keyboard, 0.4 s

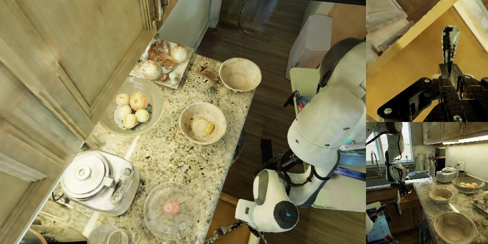R 247 1008 80, -8 100 5, 44 8 -89, 12. Camera 961, 0 89 46, 100 0 0

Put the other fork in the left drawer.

> a18 f47 w8 x12
